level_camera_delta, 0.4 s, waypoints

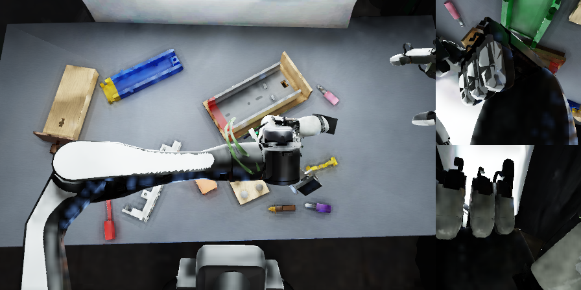R 367 662 319, -80 60 -8, 33 31 -89, 100, tips 33 135 69, 34 8 81, 25 72 4, 39 72 -9, 54 69 -26. L 195 716 264, 72 8 69, -42 84 35, 18, tips 31 -91 68, 31 -49 68, 17 -69 6, 32 -69 -7, 46 -70 -20. Camera 867, -2 96 29, 100 2 0

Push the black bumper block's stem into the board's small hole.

R500500500 L485474487484477467482
